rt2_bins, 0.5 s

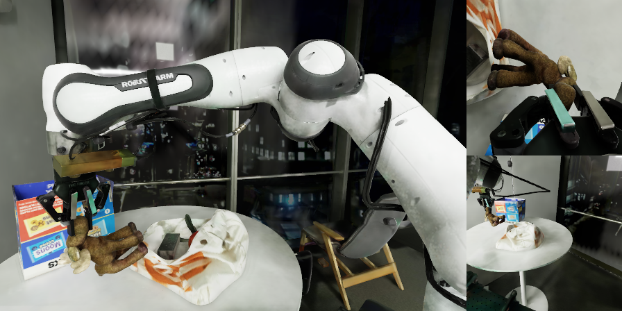R 599 403 194, 4 -2 -100, -23 97 -2, 32. Camera 7 468 429, 75 -65 -13, -66 -75 2

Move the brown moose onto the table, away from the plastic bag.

0 127 147 86 129 128 127 233
